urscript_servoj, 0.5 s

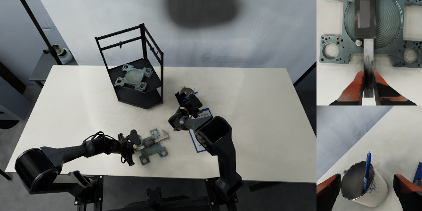R joints 32 118 -55 81 -54 -3, 438 -188 101, 83 -38 -40, -55 -66 -51, 84. L joints -45 83 -25 -16 18 37, 174 111 22, 15 -32 -93, -90 -44 0, 14. Camera -102 -38 920, 52 2 -86, 2 -100 -2
servoj([0.5554, 2.0560, -0.9588, 1.4185, -0.9403, -0.0592]) # right
rq_move(40) # right
servoj([-0.7786, 1.4417, -0.4304, -0.2812, 0.3136, 0.6446]) # left
rq_move(219) # left

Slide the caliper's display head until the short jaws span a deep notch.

servoj([0.5456, 2.0881, -1.0007, 1.4319, -1.0061, -0.0158]) # right
rq_move(38) # right
servoj([-0.7786, 1.4478, -0.4187, -0.2925, 0.2975, 0.6692]) # left
rq_move(255) # left
